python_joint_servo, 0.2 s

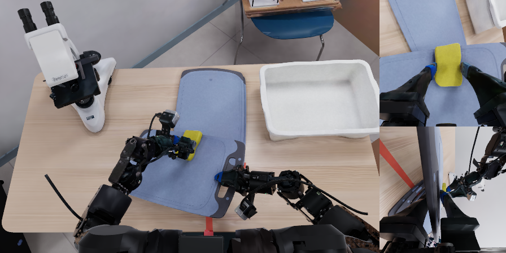R joints 6 45 -44 87 -66 -8 39, 213 -30 138, 21 88 -42, 16 39 91, 7. L joints -20 -26 31 80 -54 -6 51, 334 59 113, 37 -54 -75, -41 -82 39, 51. Camera -3 1 994, 40 5 -91, -1 -100 -6
right.servo_j([0.099, 0.788, -0.766, 1.520, -1.146, -0.134, 0.676])
right.gripper.move(0.007)
left.servo_j([-0.347, -0.458, 0.542, 1.389, -0.944, -0.107, 0.892])
left.gripper.move(0.051)

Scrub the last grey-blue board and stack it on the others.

right.servo_j([0.099, 0.789, -0.764, 1.528, -1.144, -0.137, 0.676])
right.gripper.move(0.000)
left.servo_j([-0.327, -0.419, 0.590, 1.492, -0.914, -0.064, 0.918])
left.gripper.move(0.010)
